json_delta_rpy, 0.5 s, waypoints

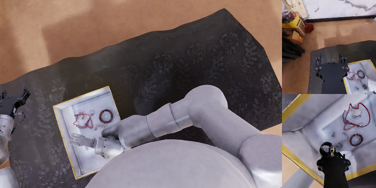R 182 136 59, 9 15 -98, 86 -50 0, 11. L 456 365 265, 78 -15 -60, -17 -99 2, 69. Camera 142 -6 1194, 17 -6 -98, -32 -95 0

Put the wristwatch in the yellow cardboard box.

{"right": {"position": {"x": -0.6, "y": 0.8, "z": -0.7}, "rotation": {"roll": 0.1, "pitch": 0.5, "yaw": -0.2}, "grip": 0.44}, "left": {"position": {"x": 0.1, "y": -0.1, "z": 0.1}}}
